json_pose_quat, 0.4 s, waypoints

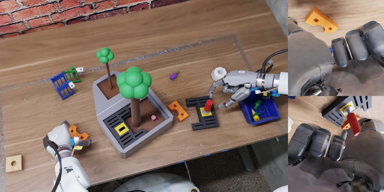R 441 -318 87, -24 58 -78, -96 -25 10, 38, tips -60 -141 231, -57 -188 232, -26 -148 133, -5 -150 127, 11 -158 120. L 471 207 47, 11 -15 -98, 79 61 -1, 92, tips -87 117 216, -88 225 214, -34 149 119, -15 153 120, 4 157 115. Camera 37 86 1112, 44 -13 -89, -29 -96 0
{"right": {"position": [0.441, -0.318, 0.087], "rotation": [0.162, -0.737, 0.589, 0.289], "gripper": 0.038, "thumb": [-0.060, -0.141, 0.231], "index": [-0.057, -0.188, 0.232], "middle": [-0.026, -0.148, 0.133], "ring": [-0.005, -0.150, 0.127], "little": [0.011, -0.158, 0.120]}, "left": {"position": [0.471, 0.207, 0.047], "rotation": [0.080, 0.441, 0.893, -0.043], "gripper": 0.092, "thumb": [-0.087, 0.117, 0.216], "index": [-0.088, 0.225, 0.214], "middle": [-0.034, 0.149, 0.119], "ring": [-0.015, 0.153, 0.120], "little": [0.004, 0.157, 0.115]}}

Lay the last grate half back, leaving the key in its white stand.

{"right": {"position": [0.441, -0.319, 0.087], "rotation": [0.161, -0.736, 0.592, 0.286], "gripper": 0.040, "thumb": [-0.060, -0.142, 0.231]}, "left": {"position": [0.483, 0.217, 0.041], "rotation": [0.081, 0.436, 0.895, -0.039], "gripper": 0.094, "thumb": [-0.087, 0.118, 0.216], "index": [-0.088, 0.224, 0.215]}}
